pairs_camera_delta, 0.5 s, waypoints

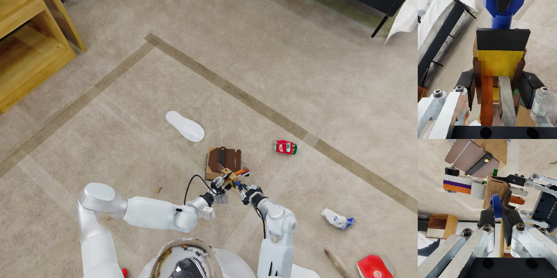R 132 199 1214, -40 -28 87, -80 57 -19, 8. L 102 178 1282, 66 -47 58, 27 87 40, 44. Camera 1531, 2 -43 -90

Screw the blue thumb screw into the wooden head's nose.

R: position x=+1 y=-1 z=+0 rotation rx=-2.1 ry=-1.6 rz=+4.8 grip=-8 | L: position x=+0 y=-1 z=-1 rotation rx=+0.3 ry=+0.2 rz=-0.2 grip=-44
